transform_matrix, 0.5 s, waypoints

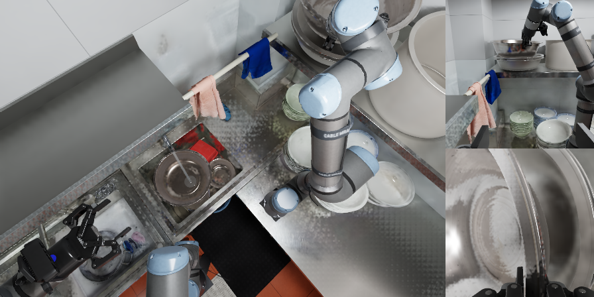R 316 -630 797, 28 -67 -69, -26 64 -73, 18. L 288 185 744, 5 -99 -10, -100 -5 -1, 88. Camera 97 14 1311, 26 -22 -94, -64 -76 0
right matrix: -0.924 -0.259 0.283 0.316 -0.383 0.636 -0.670 -0.630 -0.007 -0.727 -0.687 0.797; gripper: 0.018
left matrix: -0.001 -0.999 0.052 0.288 -0.102 -0.052 -0.993 0.185 0.995 -0.006 -0.102 0.744; gripper: 0.088

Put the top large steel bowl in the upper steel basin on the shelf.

right matrix: -0.924 -0.286 0.253 0.297 -0.381 0.661 -0.646 -0.618 0.018 -0.694 -0.720 0.768; gripper: 0.000
left matrix: -0.002 -0.999 0.052 0.288 -0.101 -0.051 -0.994 0.185 0.995 -0.008 -0.101 0.744
